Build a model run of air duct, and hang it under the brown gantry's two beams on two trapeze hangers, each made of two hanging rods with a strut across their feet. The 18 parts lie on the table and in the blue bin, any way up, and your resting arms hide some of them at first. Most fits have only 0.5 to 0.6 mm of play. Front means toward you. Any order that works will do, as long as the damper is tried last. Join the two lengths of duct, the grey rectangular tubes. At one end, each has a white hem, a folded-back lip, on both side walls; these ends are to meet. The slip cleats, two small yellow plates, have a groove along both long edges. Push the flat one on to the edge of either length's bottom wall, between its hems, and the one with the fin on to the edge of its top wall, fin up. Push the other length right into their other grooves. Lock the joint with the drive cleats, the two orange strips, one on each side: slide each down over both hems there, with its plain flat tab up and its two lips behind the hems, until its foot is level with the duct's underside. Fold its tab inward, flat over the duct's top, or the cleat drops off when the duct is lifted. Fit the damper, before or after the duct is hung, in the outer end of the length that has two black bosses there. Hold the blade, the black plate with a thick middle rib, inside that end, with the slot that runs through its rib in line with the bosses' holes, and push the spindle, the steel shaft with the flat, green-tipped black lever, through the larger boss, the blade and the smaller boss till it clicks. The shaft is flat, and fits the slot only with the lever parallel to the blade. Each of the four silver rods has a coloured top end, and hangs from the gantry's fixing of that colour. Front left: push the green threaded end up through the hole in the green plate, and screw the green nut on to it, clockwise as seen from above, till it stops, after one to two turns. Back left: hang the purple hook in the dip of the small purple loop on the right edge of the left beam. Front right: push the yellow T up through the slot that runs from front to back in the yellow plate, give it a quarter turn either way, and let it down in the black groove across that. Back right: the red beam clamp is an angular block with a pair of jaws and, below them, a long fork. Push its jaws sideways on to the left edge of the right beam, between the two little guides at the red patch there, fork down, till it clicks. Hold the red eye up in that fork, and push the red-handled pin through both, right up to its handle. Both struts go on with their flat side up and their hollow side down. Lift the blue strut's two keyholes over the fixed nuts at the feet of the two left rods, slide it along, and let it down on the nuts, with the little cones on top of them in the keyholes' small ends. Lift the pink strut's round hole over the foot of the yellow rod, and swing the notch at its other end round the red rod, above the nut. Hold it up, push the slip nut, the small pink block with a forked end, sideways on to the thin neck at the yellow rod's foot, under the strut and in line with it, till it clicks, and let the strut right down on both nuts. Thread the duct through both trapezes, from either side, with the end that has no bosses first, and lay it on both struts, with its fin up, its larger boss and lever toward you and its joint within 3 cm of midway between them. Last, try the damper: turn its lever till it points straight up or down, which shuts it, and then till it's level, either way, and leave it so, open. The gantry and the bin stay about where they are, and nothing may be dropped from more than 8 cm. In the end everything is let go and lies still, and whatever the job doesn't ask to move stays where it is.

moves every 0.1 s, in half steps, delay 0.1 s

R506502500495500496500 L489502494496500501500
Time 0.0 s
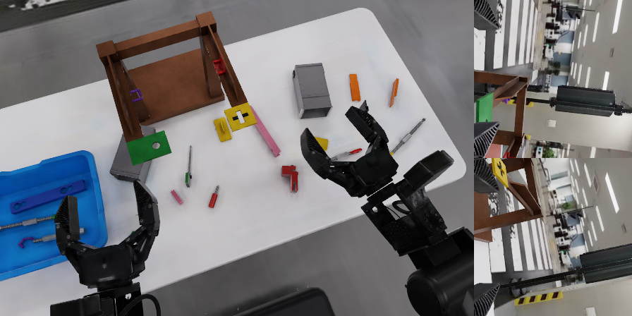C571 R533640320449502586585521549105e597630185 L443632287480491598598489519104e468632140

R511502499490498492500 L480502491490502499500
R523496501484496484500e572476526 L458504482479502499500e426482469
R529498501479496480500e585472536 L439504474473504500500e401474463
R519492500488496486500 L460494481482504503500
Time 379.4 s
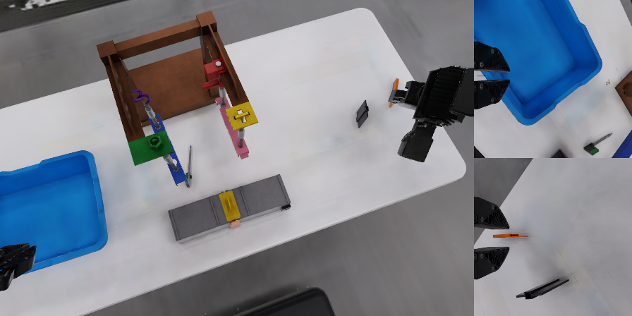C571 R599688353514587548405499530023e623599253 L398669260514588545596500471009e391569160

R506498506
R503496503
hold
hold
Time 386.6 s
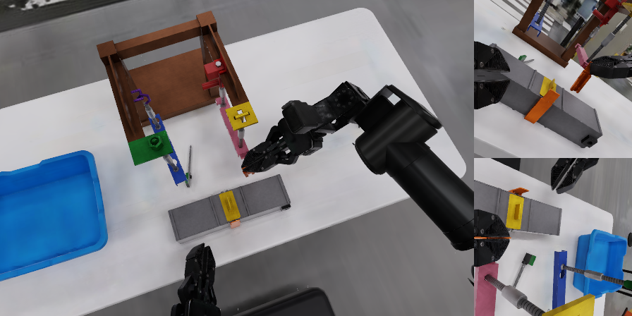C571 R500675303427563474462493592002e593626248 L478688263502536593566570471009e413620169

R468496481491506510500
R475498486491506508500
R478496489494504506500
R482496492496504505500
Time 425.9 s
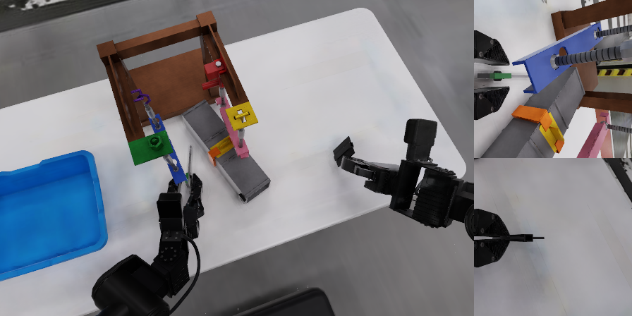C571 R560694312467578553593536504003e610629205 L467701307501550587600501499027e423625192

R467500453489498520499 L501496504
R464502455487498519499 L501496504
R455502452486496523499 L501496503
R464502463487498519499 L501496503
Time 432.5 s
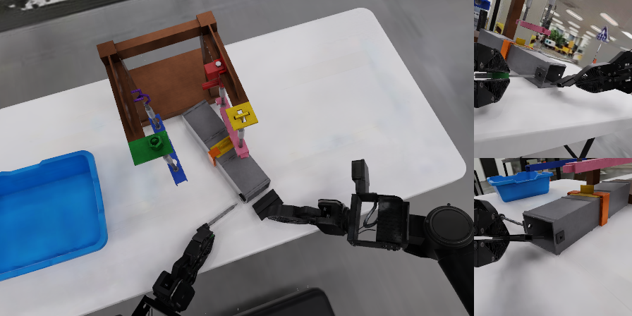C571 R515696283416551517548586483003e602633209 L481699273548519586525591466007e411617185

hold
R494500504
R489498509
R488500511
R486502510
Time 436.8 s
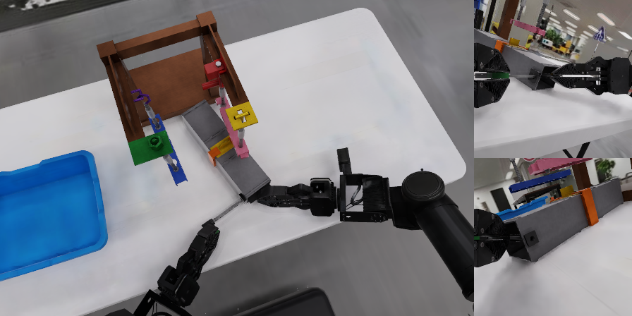C571 R509697293405531509526590466003e595632233 L484698275549519585525591466007e412617187

L506500506
L506502506
L506502506
L506502506
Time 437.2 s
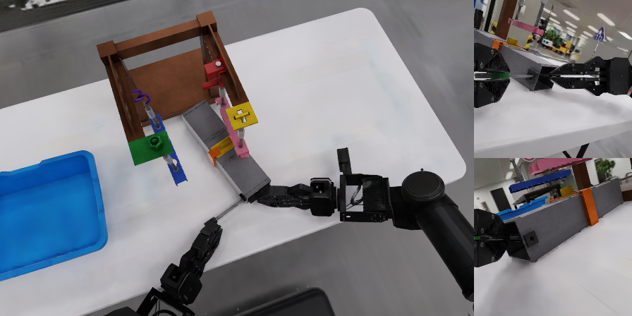C571 R509697293405531509526590466003e595632233 L485698276549518585525591466007e413618188

L506500506
L506500506
L508500507
L510500508
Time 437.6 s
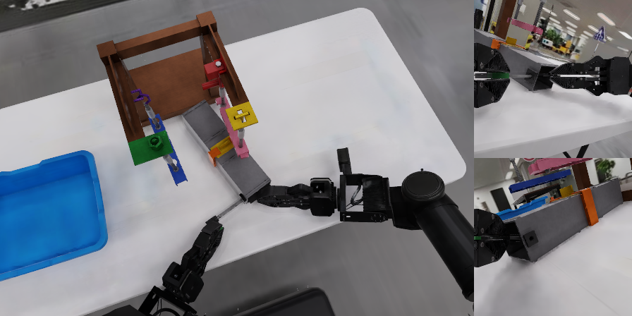C571 R509697293405531509526590466003e595632233 L486698277549519585525591466007e414618188

L508500507
L508500507
L506500506
L503500503
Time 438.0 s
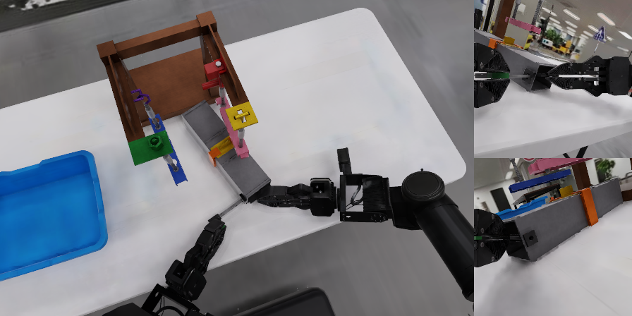C571 R509697293405531509526590466003e595632233 L488698278549519585525591466007e414619189

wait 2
L505500504
L508500507
L510498508
L510498508
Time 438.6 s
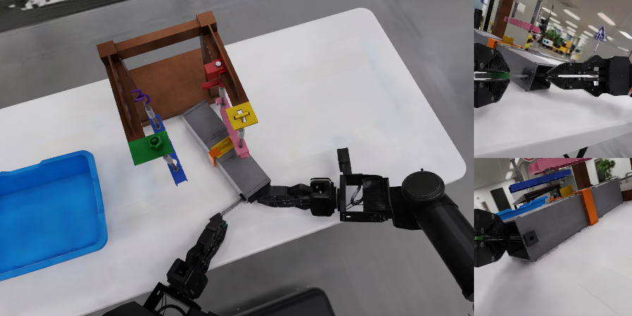C571 R509697293405531509526590466003e595632233 L488698279549519585524591466007e415619190

L510498508
L510498508
L510500508
L510500508
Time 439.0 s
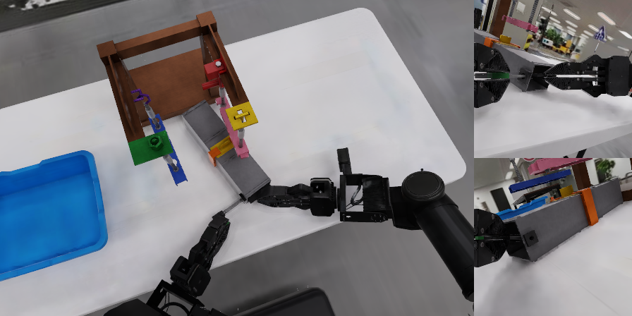C571 R509697293405531509526590466003e595632233 L490698280549519585524591466007e416620190

L510498508
L510498508
L513498506
L510498508
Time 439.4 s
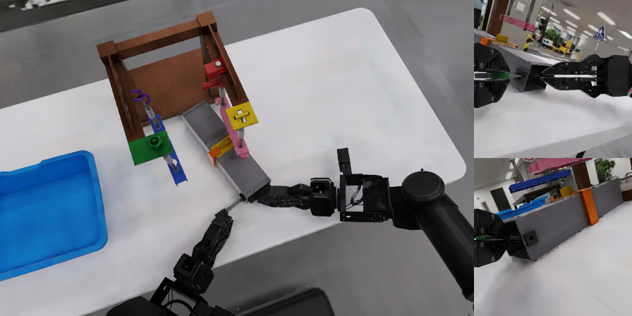C571 R509697293405531509526590466003e595632233 L492698281549519585524591466007e417620191

L510498508
L512500508500498500494
L512500508
L511500506
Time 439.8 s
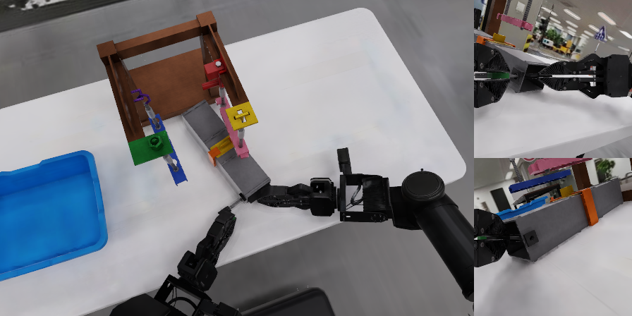C571 R509697293405531509526591466003e595632233 L493698282548519585524591466007e418621192

L509500505
L508500507
L508500507
L510500508
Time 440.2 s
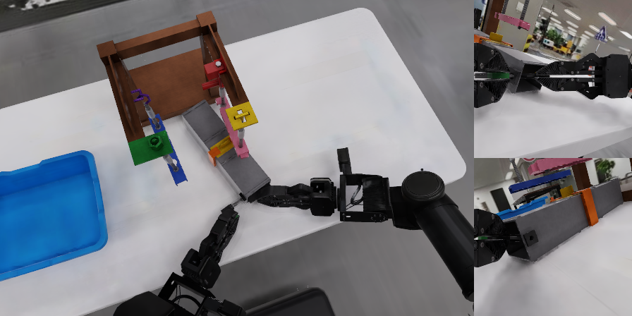C571 R509697293405531509526591466003e595632233 L495697284548519586525591466007e419622193

L510500508
L510500508
L508500507
L508500507
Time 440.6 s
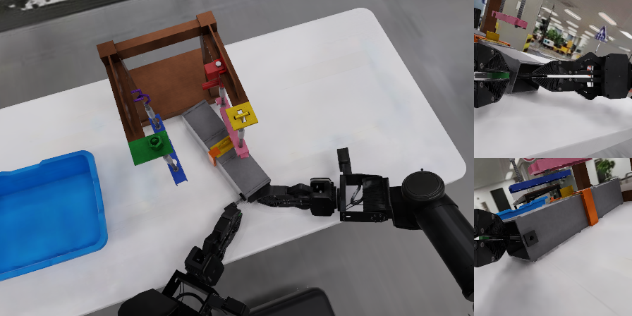C571 R509697293405531509526591466003e595632233 L497698285548519586525591466007e420622194

L510500508
L510500508
L508500507
L508500507
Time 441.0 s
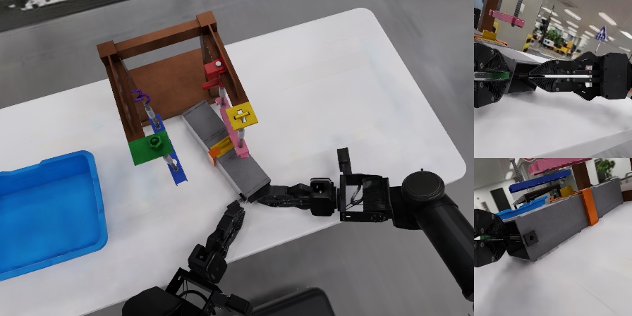C571 R509697293405531509526591466003e595632233 L498698286548519586525591466007e421623195

L510498508
L510498508
L510498508
L510500508
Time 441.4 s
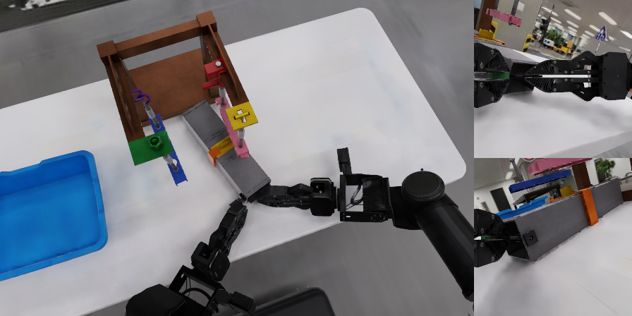C571 R509697293405531509526591466003e595632233 L500698287548519586525591466007e422623195

L510500508
L510498508
L509498505
R497498497 L507498504
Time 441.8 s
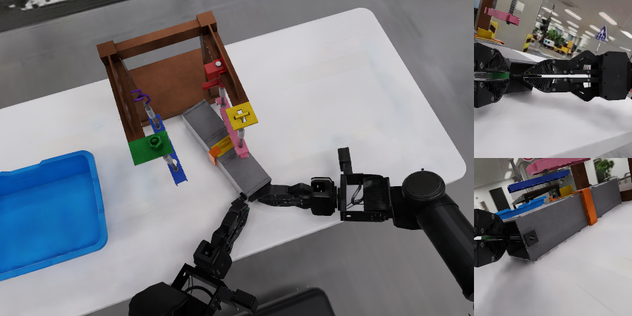C571 R509697294405531510526590467003e595632233 L501698288548519586525591466007e423624196

R497498495 L507498504
R497498495 L506498502
R496498494 L506496502
R496498494 L506496502
R496498494 L506498502
R496498494 L506498502
R496498494499500502514 L506498502501500498514
R496498494499500502509 L506498502501500498509
R497498497500500500506 L504498501500498500506
R503500503
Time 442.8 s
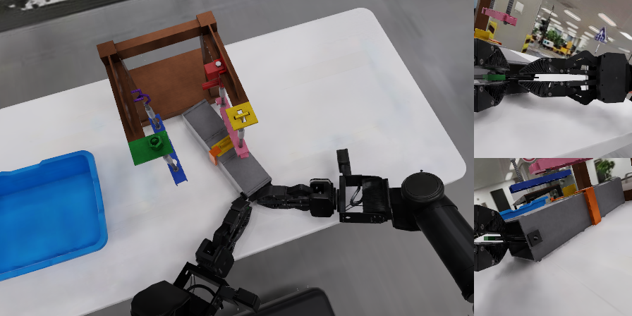C571 R509697293405530509526590466010e595632233 L502697289548518586525591467015e424624196

R503500503
R503500503 L498504499
hold
hold
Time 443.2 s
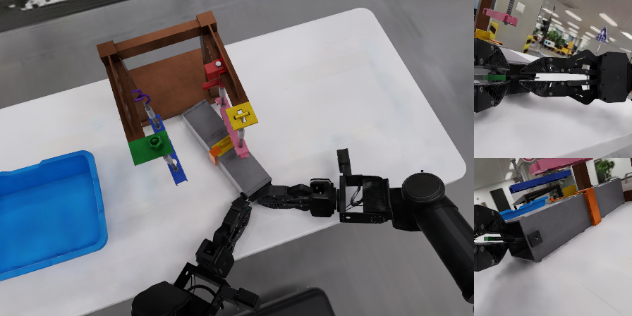C571 R509697293405531509526591466010e595632232 L502697289547518586525591467015e424624196

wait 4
R510498501 L495496490
R521496501 L490494480
R540490499501500498500 L475492462498500499500
R551484498503500497500 L466488451497498497500
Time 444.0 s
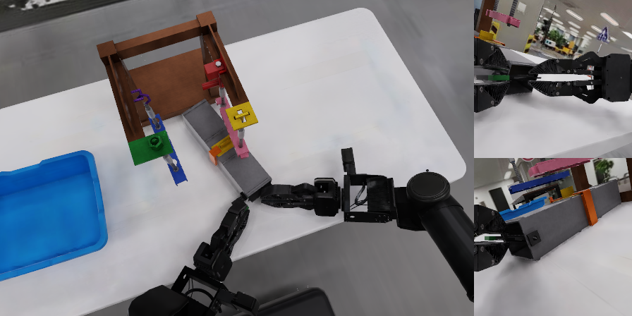C571 R512696293405531510526590466010e597632232 L500697286547519586525591466015e421623194

R535488501512498489540 L449486458490492492500
R514492502518496483540 L440482470484486491500
R500490500514496490540 L456482486487490494500
R497492501514494488540 L459482489486490491500
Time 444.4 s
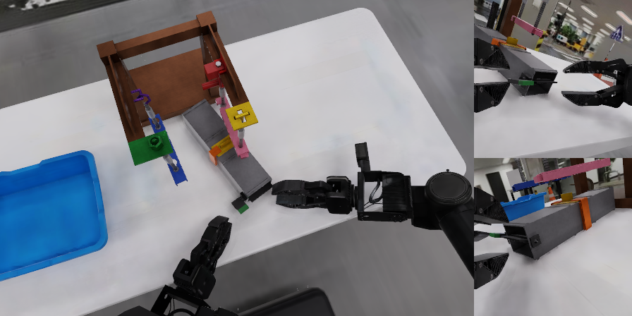C571 R518694294408538511534591475044e602631227 L489694279542524587532586461015e413618187

R492496504521494482540 L442480490483484488500
R490490505519494487530 L446480493486486491500
R489492501517494487516 L451480490484488491500
R491496503521494482506 L440478489480484489500
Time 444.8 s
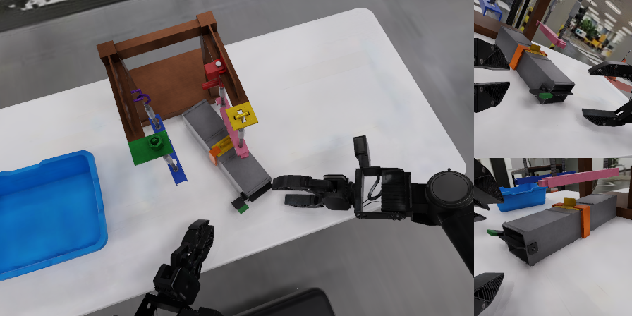C571 R517693295412546513545589488089e604631224 L479691276535532588542578454015e406612181

R489492503519494487500 L447478493486486491500e476470465
R489492503519494487500 L449476494486488491500e478470465
R489494501521492482500 L439480488481484487500
R488492498518494485500 L447480493486486491500
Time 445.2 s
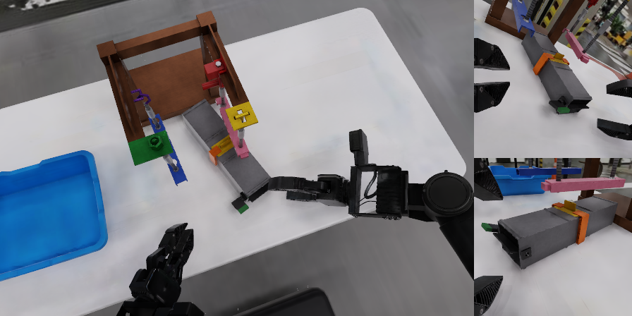C571 R516693296418555517556583502092e605631222 L467688274529542586553568449015e401605174

R487492500517494487500 L450478492486488491500
R489496501520492483500 L438478490480484489500
R487492502517492487500 L444478496485486493500
R487492500518494485500 L450476498488488492500
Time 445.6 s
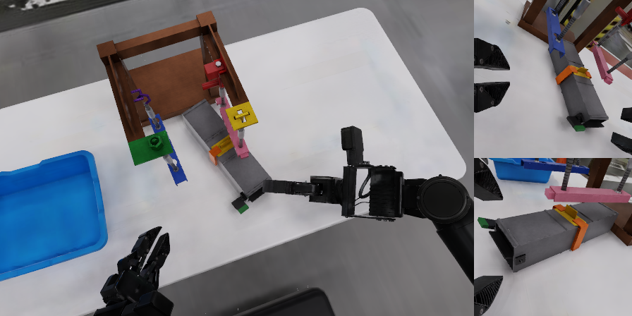C571 R514692297424561522565575516092e605631220 L455685271523552582563557447015e396596169

R489494503521494482500 L439478493482484490500
R485492499517492487500 L442476496485486493500
R487494500517492487500 L446474497486488491500
R488494504521494482500 L437476492482484490500
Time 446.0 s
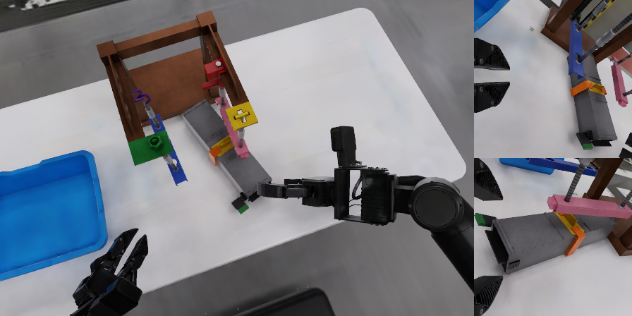C571 R513691298431567527572563528092e605631219 L444682269519561577572545447015e393588166

R487492500518494485500 L442478498487486494500
R485492499517492487500 L446478497487488494500
R489494503520492483500 L437478492482484490500
R485492499517494487500 L442476498485486493500
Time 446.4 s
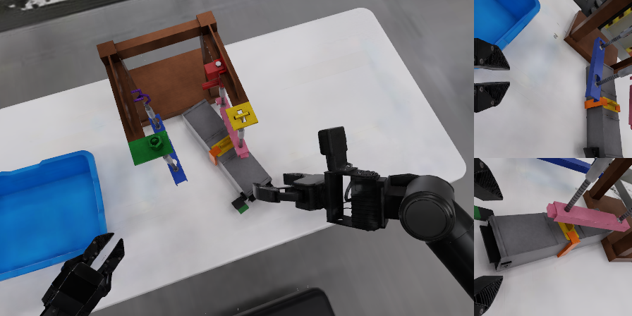C571 R512690300438571535578549539092e605631219 L432679266515570570581532451015e392580163

R485492499518494485500 L444476498485486493500
R486492504523492482500 L437476494482484490500
R485490501519492487500 L439476499487486494500
R487494500517492487500 L437478498487486496500
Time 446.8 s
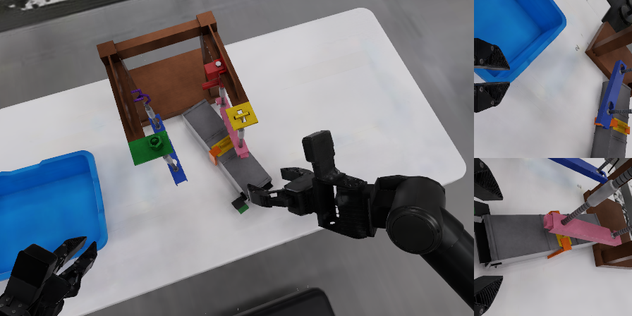C571 R510688301445572543581533548092e605631220 L421675264514577562588519456015e391573160

R489494503518494483500 L437480494484486492500
R485492499517494487500 L437476498487486494500
R485494499514494488500 L448480500489488494500
R489496501512494489500 L454484498489490496500
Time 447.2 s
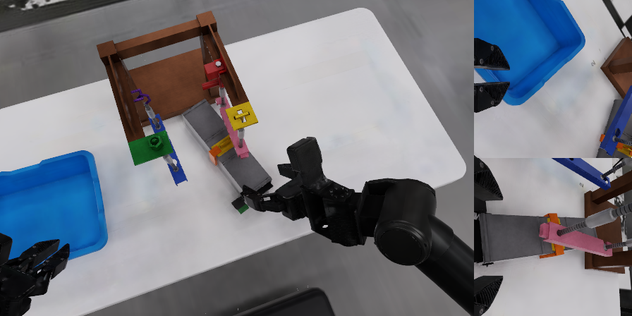C571 R509687302452572550582517555092e604631221 L410672262513583554593509463015e391570159

R490496499511494491500 L460486500490490497500
R494498500509496492500 L470488503494492498500
R492498498506496494500 L476490503496494499500
R496498501506498494500 L480492502497496497500
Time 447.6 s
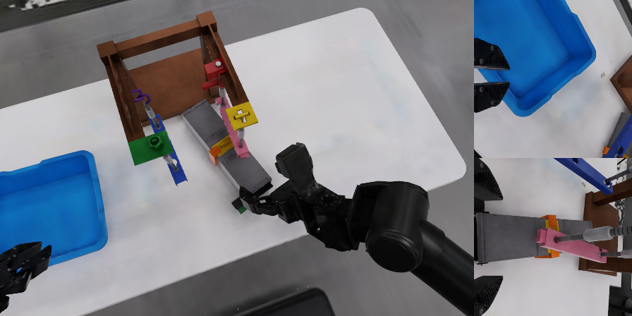C571 R507687302455571554581508558092e604631223 L404670261512587548595504469015e391569160

R494498498506498496500 L482492503496496499500
R494498498506498496500 L483492501496496499500
R494498500506498496500 L484492503499496497500
R494498500506496496500 L481494500496496499500
